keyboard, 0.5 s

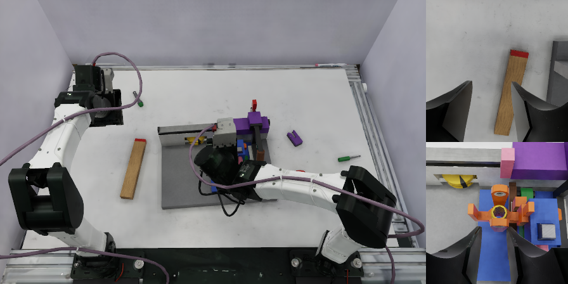R 19 812 453, -9 48 88, 99 -1 10, 30. L -311 789 554, -3 83 56, 100 -1 8, 48. Camera 954, 0 86 52, 100 0 0

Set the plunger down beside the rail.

R> d4 r18 s9 k8 j3 x1 L> d11 f24 w58 q7 x1
